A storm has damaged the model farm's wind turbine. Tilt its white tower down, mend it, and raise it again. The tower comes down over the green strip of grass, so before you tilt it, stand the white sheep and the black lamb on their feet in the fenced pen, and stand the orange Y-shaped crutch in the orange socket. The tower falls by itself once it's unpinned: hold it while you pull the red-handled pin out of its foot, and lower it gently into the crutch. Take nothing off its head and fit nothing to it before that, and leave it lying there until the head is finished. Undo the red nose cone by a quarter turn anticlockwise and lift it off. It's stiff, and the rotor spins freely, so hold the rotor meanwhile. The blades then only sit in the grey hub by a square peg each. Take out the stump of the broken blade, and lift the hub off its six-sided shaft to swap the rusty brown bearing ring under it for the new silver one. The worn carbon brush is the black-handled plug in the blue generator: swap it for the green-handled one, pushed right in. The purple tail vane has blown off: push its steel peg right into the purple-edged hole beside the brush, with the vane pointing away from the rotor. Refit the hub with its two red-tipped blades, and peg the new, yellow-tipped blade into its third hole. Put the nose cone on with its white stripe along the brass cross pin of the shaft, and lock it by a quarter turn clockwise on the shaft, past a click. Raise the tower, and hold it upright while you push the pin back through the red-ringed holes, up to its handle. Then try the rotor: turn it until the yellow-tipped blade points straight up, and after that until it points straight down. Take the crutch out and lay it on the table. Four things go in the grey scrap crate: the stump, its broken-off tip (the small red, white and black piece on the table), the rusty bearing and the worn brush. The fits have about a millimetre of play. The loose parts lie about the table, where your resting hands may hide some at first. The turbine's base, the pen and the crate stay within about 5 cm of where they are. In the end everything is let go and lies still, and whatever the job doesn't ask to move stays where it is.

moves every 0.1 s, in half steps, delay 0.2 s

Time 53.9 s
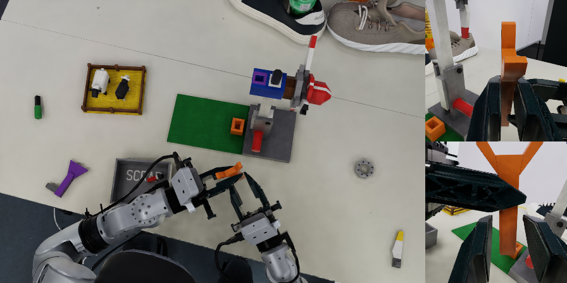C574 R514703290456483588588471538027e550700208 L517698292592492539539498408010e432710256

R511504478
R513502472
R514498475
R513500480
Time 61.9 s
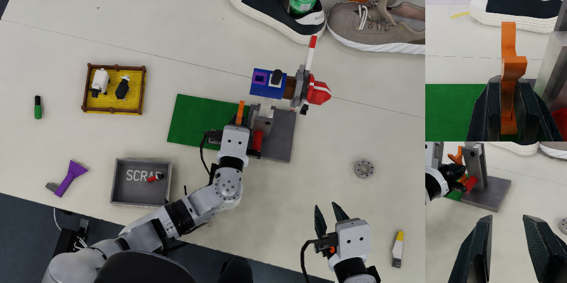C574 R553701277481535592598501520027e555659197 L517722329517521596598502482010e470706262

Re492550469 L498506499
R498508494e492556469 L498506499
R491520490492496500500 L498506499
R494514493494498502500 L499506498
R499506498 L499506498
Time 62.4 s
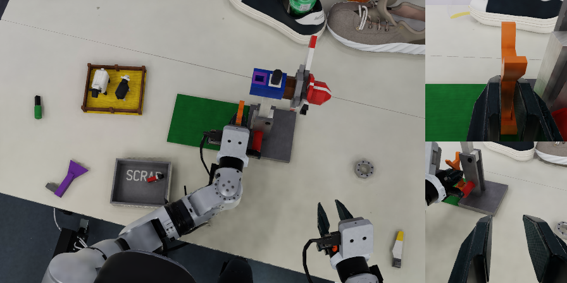C574 R554700277482533593598500519027e554664194 L517722329517520596598501482010e470706262

L498506499
L499506498
L499506498
L499506498
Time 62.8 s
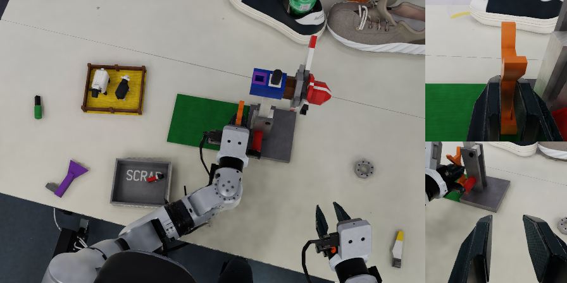C574 R553701277481535592598501520027e554665193 L517722329517520596598501482010e470706262

L499506498
L500504500
L500504500
L500504500e488490526
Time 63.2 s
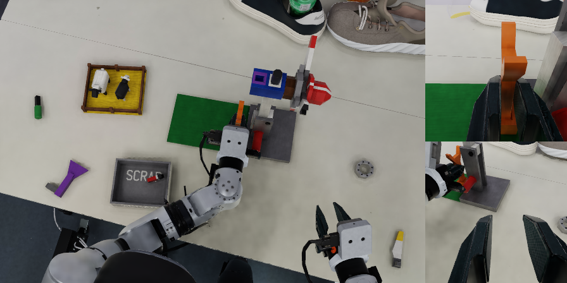C574 R553701277481535592598501520027e554666193 L517722329517520596598501482010e469706262

Le480478549
L503504495e480462563
L499504496e489454559
L498504499
